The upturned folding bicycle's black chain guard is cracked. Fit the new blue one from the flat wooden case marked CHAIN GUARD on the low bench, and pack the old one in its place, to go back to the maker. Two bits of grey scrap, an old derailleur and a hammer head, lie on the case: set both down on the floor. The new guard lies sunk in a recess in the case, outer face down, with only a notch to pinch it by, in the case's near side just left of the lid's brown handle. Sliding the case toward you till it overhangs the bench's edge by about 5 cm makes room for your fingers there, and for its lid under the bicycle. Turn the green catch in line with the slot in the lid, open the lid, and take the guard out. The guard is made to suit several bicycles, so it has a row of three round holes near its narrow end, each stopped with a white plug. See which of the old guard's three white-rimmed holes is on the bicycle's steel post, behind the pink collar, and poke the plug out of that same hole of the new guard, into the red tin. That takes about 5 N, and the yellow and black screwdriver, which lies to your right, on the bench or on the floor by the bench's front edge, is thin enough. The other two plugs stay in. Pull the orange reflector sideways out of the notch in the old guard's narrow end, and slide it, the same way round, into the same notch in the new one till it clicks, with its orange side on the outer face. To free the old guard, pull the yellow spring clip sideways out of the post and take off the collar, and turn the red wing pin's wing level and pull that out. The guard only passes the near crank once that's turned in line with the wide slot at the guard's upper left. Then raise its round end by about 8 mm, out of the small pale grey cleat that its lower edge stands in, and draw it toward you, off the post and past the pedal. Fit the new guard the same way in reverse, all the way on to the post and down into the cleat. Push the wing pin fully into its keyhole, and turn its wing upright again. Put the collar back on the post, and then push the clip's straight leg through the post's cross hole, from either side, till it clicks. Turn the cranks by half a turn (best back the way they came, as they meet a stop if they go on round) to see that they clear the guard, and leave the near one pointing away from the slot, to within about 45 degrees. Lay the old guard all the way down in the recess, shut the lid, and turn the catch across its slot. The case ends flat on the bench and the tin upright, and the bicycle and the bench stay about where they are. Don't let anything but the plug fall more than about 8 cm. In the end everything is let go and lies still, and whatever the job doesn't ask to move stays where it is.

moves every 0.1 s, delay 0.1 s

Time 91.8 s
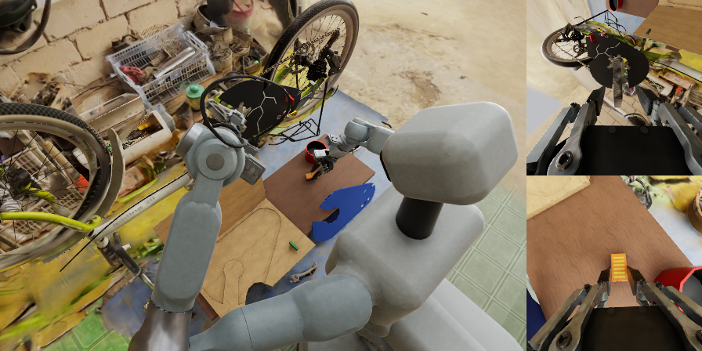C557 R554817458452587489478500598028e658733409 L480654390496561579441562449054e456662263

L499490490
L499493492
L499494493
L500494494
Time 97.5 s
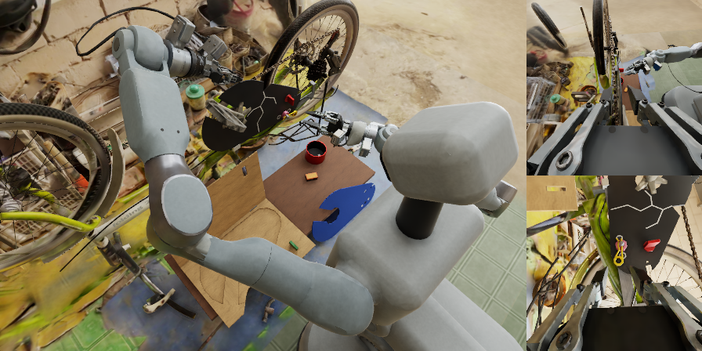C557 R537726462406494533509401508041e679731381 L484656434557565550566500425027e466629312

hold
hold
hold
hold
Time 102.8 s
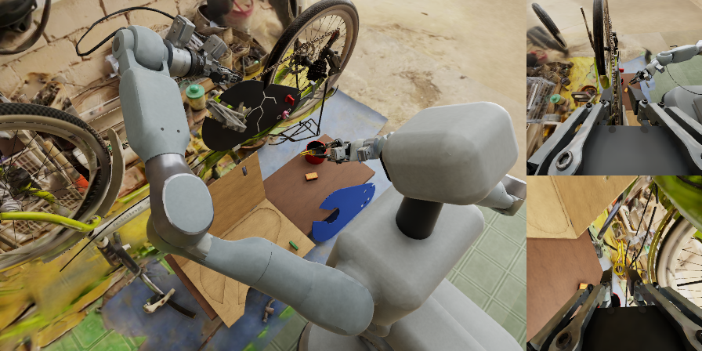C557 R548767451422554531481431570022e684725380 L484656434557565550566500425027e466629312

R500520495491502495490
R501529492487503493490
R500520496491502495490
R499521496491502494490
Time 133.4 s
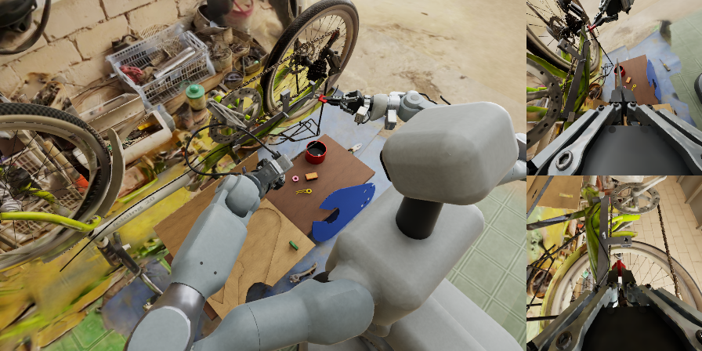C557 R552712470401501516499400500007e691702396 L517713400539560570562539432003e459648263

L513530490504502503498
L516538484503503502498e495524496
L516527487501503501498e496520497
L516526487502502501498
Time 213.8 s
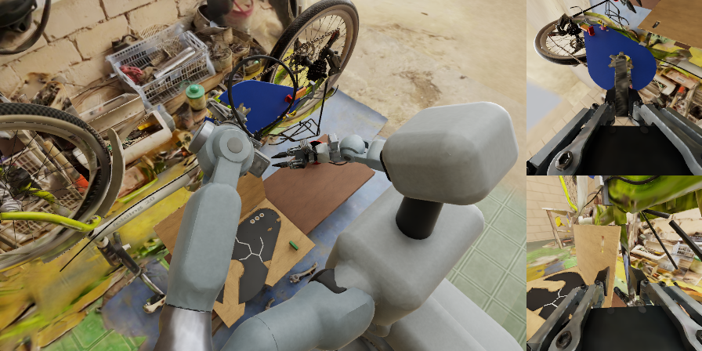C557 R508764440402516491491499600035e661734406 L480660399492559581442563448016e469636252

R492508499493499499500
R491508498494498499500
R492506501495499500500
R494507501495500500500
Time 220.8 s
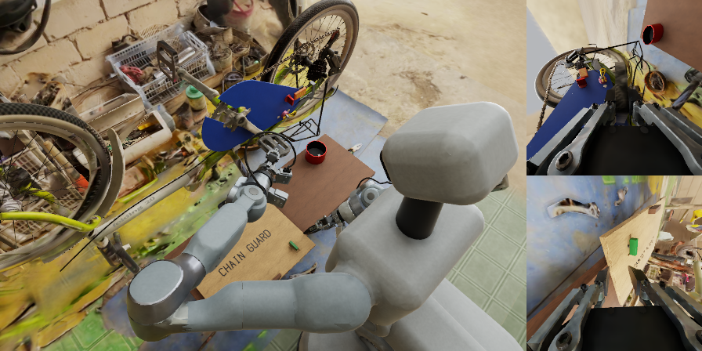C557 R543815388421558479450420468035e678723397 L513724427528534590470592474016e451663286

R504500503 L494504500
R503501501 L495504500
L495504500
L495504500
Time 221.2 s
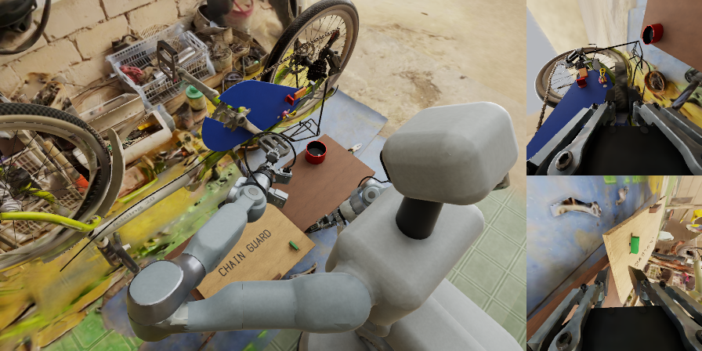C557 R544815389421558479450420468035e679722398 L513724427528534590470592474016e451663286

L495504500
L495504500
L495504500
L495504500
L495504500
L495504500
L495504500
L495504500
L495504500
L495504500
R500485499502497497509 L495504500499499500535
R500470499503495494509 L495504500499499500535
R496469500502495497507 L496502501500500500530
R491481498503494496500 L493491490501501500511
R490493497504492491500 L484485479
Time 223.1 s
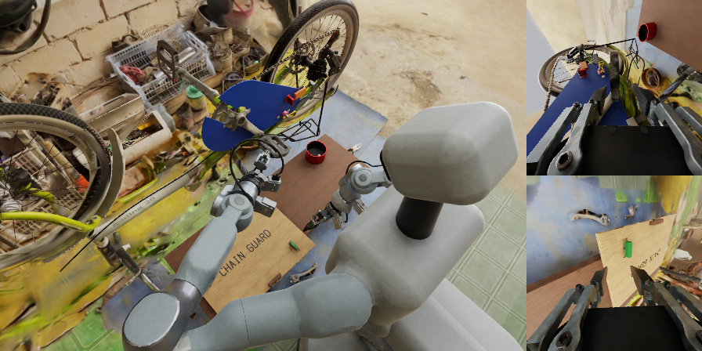C557 R542807387441575471441435452043e672724405 L503721417527535589470591473049e454663269

R485495497505492492500e469509524 L484484477e513511460
R488497496506492490500 L483482475
R486495494505492492500 L483483478
R487496493505492492500e463508520 L483482478
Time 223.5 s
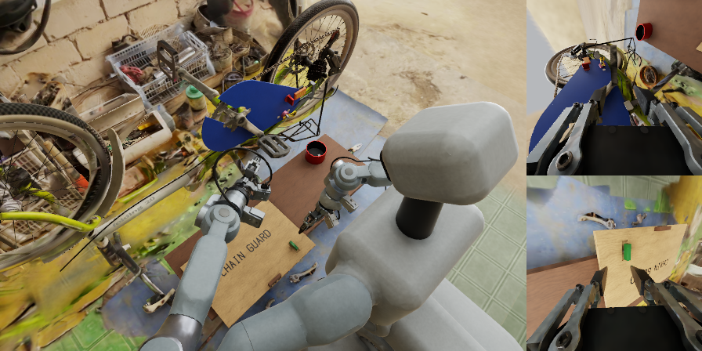C557 R538806386455585471438447442043e660729412 L495716407527536589470591473049e460667252

R489499494506493491500e460504523 L483483477
R490499495507494492500 L483483479
R492498496504496495500 L489488488
R492499493506495493500e464502515 L496493497
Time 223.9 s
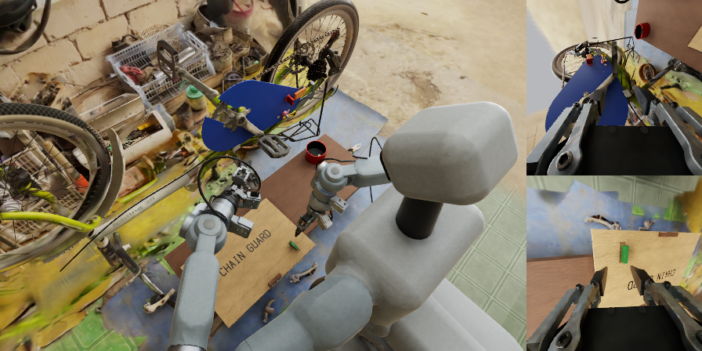C557 R534806383468591474438459433043e645733418 L489711398527535589470591473049e466670241

R492502491511493488500e446503518 L501497500
R489499486512492488500 L501497500
R491500488511494491500 L501497500
R494501491509496493500e457496509 L501497500
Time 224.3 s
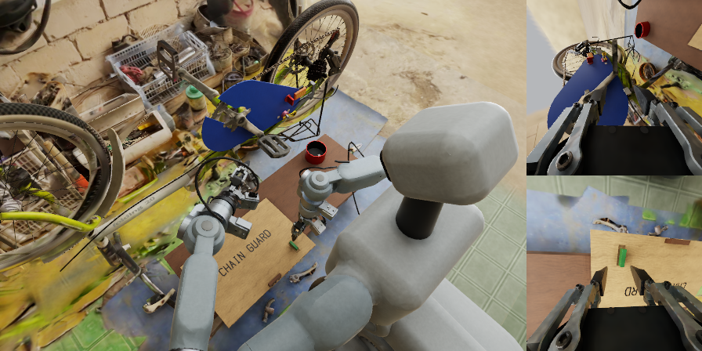C557 R532806380485598485439479423043e628735423 L488710397527535590470591473049e467670240

R496501494504498495500e470487515 L501498500
R497500499505498496500
R497501499506498496500
R496500492505497496500e468489508
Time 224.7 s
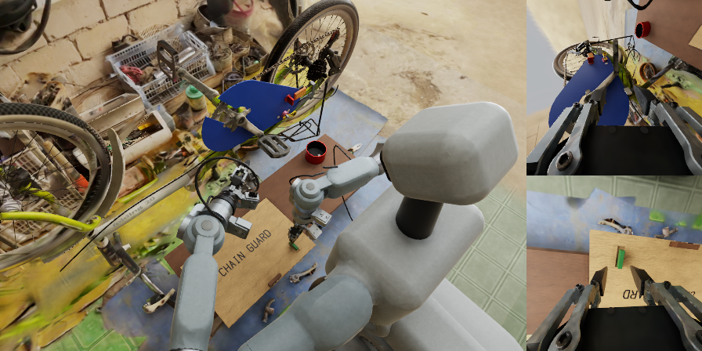C557 R531807378492599493441490420043e615733426 L488710397527535590470591474049e467670240

R497500494505497495500e463478516
R497500498506497495500
R497500499505498496500
R499500500503499498500e483487507
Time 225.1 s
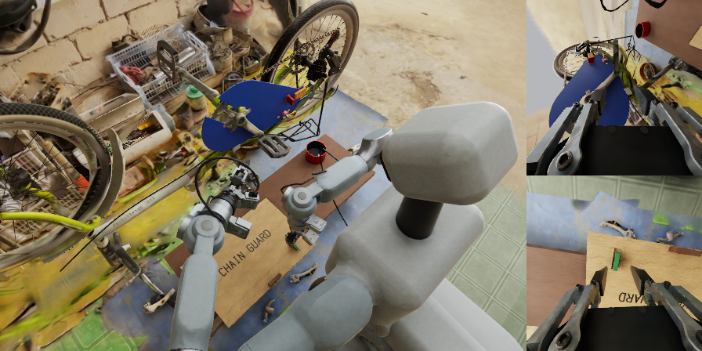C557 R530807375499600498443498418043e603728429 L488709397527535590469592474049e467670240

R499500502e492491505
hold
hold
hold
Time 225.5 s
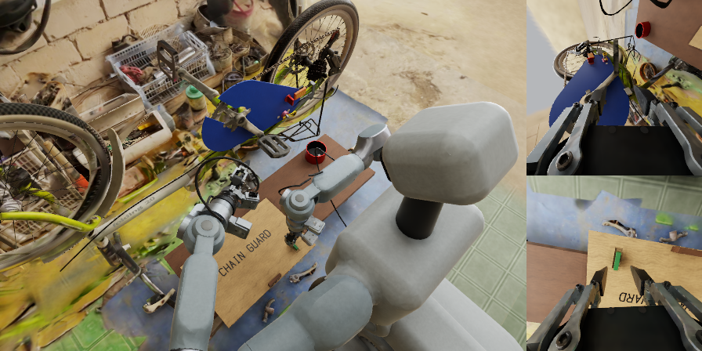C557 R530807375500600500443501418043e600725430 L488709397527535590469592474049e467670240

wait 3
R502510501
R503521502
R505526501e497494504
R504525501e492489506
R501513504501501500460
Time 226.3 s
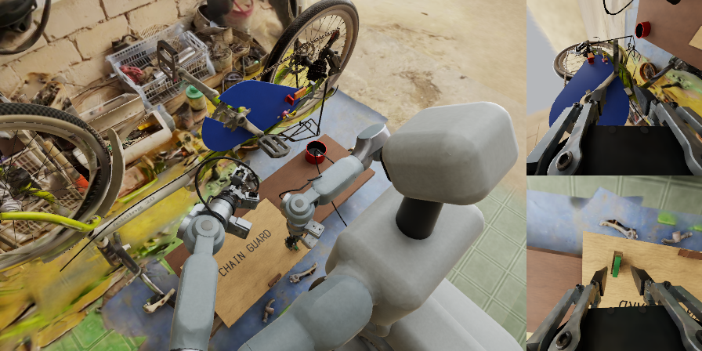C557 R530814375500600500443500418043e599725430 L488709397527535590469592474049e467670240

R501504503501501500460
R500500501500500500467
R500500500500500500487
R500500500500500500490
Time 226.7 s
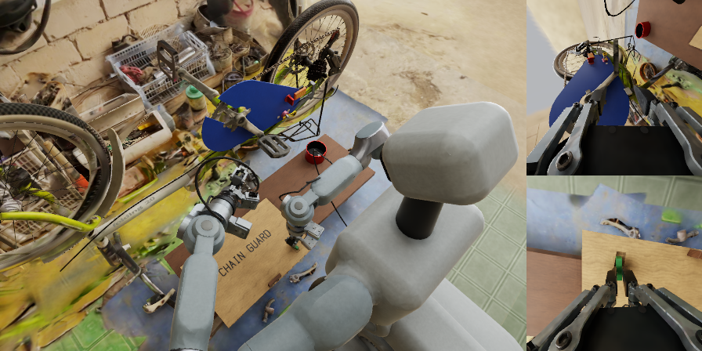C557 R530817376500600501442501418010e598723431 L488709397527535590469592474049e467670240

R500500500500500500490
R500500500500500500491
R500500500500480500491
R500500500500461500491
R500500500500454500491
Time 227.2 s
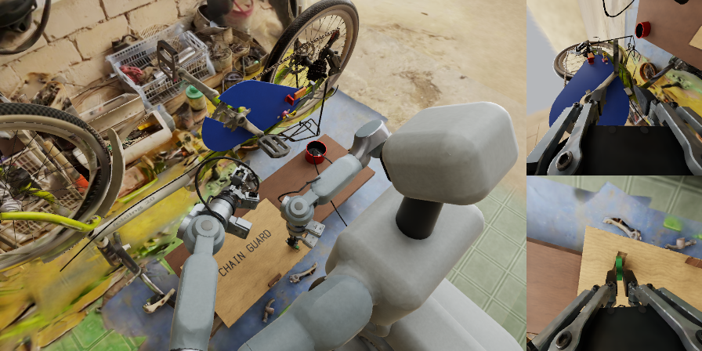C557 R530817376500600500460500409010e597721432 L488709397527535590469592474049e467670240

R500500500500454500491e475466512
R500500500500454500491e443424514
R500500501501454500491
R500500500500500500491
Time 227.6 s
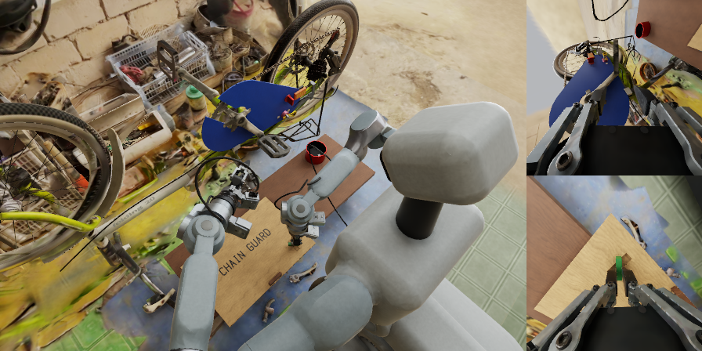C557 R530816376499600500505500400010e591713435 L488709397527535590469592474049e467670240

R500500500500500500491
R501503506501496501491
R499500496499497501491
R499500497
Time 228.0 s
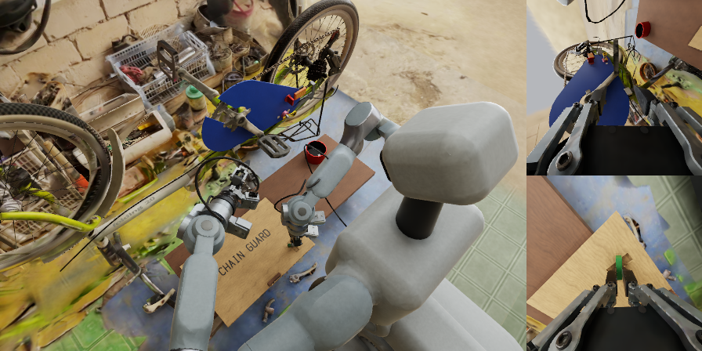C557 R529817376498600500509500400010e587706437 L488709397527535590469592474049e467670240

R499500497e511516497
R499500497e511516497
R499500496
R499500497
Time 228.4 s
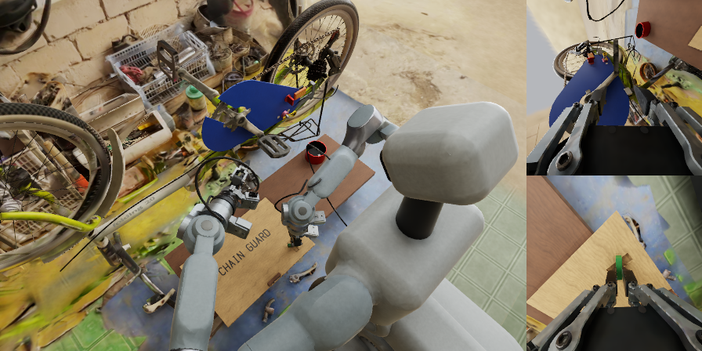C557 R529817376498600500509500400010e589709436 L488709397527535590469592474049e467670240

R499500497
R499500497
R500500497500501499525
R501500497500502498525
R500500498500501498487e489491500
R500501503501501499472e491489501
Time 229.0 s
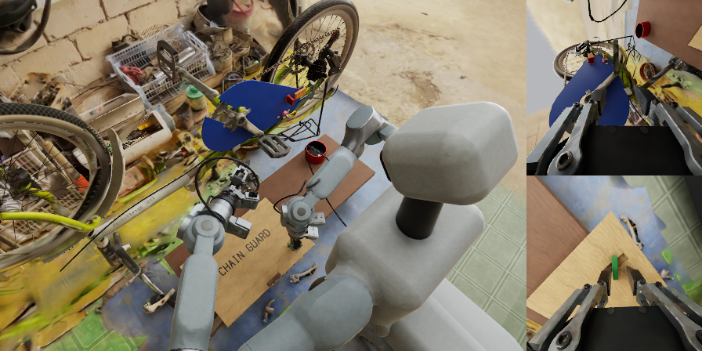C557 R529817375499600499508499400025e588709436 L488709397527535590469592474049e467670240

R500500504501500500478
R501500500500500500491
R501500499500500499491
R501500500500500499491
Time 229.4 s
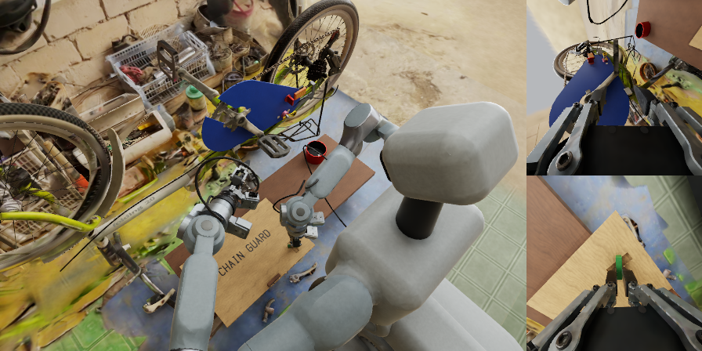C557 R529817376499600500507500400010e585706436 L488709397527535590469592474049e467670240

R501500500500480500491
R501500500500461500491
R501500501501454500491e436420486
R502500505502454500490e448435480
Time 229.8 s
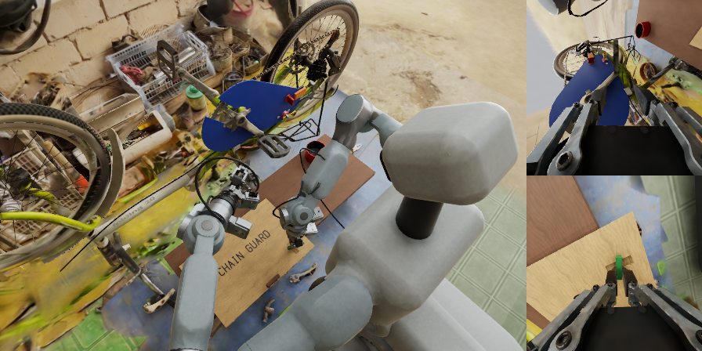C557 R528817374499600498542499409010e575694436 L488709397527535590469592474049e467670240

R503500509502474499490
R503499509502494499490
R501500505501500500524
R501500503501500500524
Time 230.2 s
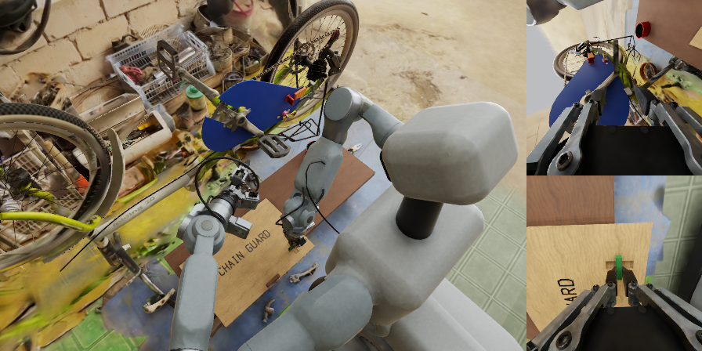C557 R529817375499600499568500427011e564680431 L488709397527535590469592474049e467670240

R500500503501500500521
R499500504501500500507
R499500503
R499500502
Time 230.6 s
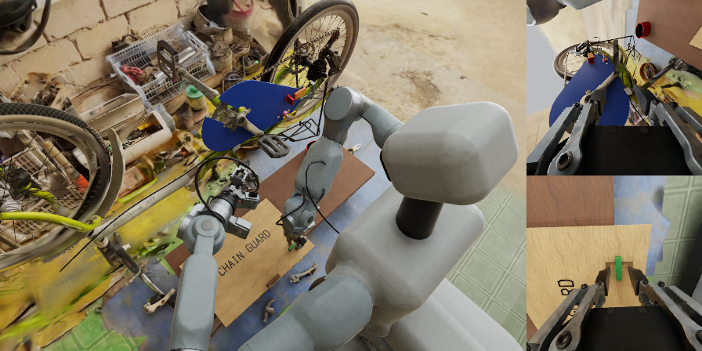C557 R529817375500600499568500427033e564679431 L488709397527535590469592474049e467670240

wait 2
R499488501
R500476501
R499468499e496462497
R499468499e493458493
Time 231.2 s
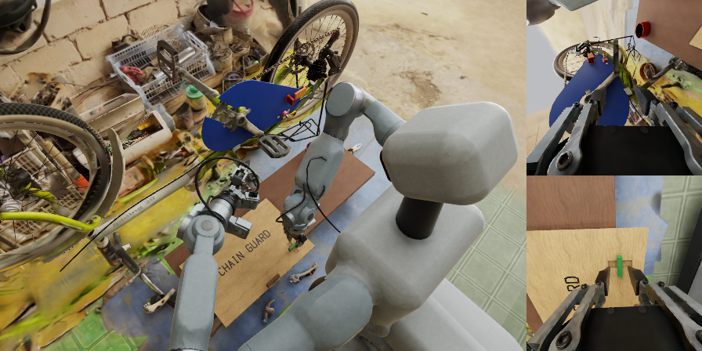C557 R529811376500600500568500427033e564675432 L488709397527535590469592474049e467670240

R499481501
R500494500
R502500497
R501500498
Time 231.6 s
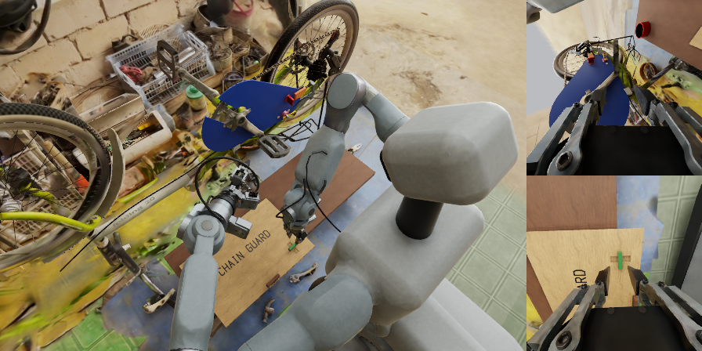C557 R529804376499600500568501427033e563666430 L488709397527535590469592474049e467670240

R501500498
R501500498
hold
hold
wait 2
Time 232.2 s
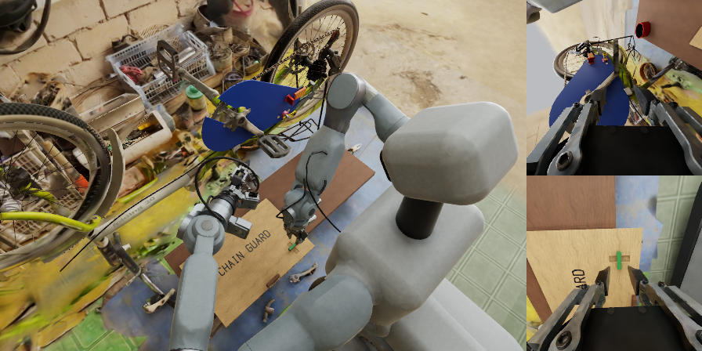C557 R529804376499600500569500427033e563666430 L488709397527535590469592474049e467670240

hold
hold
hold
hold
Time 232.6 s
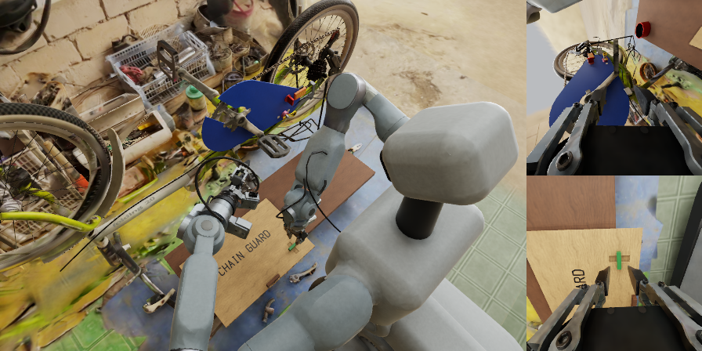C557 R529804376499600500569500427033e563666430 L488709397527535590469592474049e467670240

hold
hold
hold
hold
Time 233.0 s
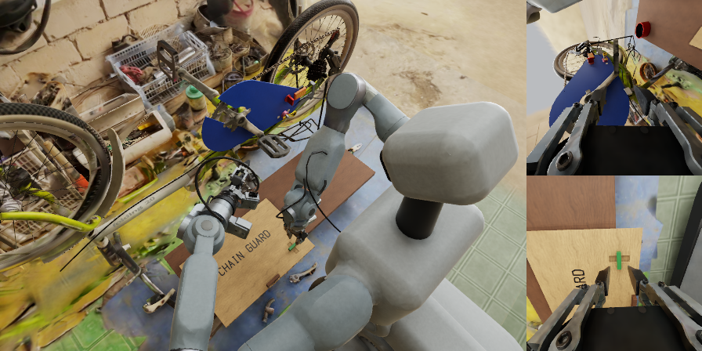C557 R529804376499600500569500427033e563666430 L488709397527535590469592474049e467670240

hold
hold
hold
hold
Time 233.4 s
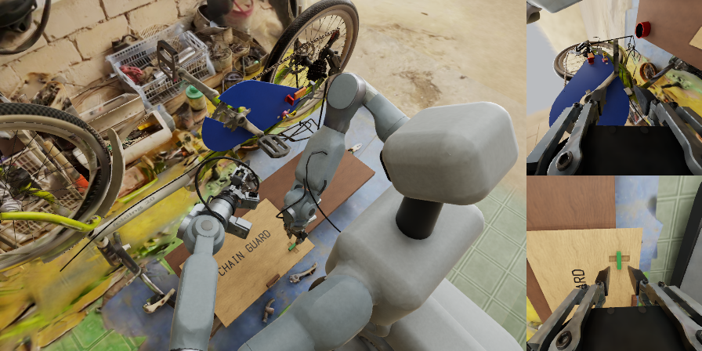C557 R529804376499600500569500427033e563666430 L488709397527535590469592474049e467670240

done
